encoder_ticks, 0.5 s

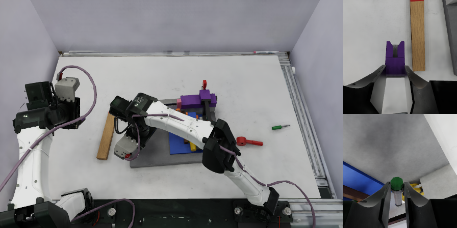R joints 62 136 132 -79 1 -86, 266 101 107, 7 9 -99, 53 84 12, 20. L joints 12 63 62 -51 14 18, 269 338 202, 64 -10 -77, -17 -99 -1, 28. Camera -168 9 954, 52 0 -86, -1 -100 0
2754,3599,3552,1144,2060,1068,20,2189,2769,2758,1465,2205,2256,28

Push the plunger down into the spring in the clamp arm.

2761,3492,3406,1369,2200,1266,0,2189,2769,2758,1465,2205,2256,0
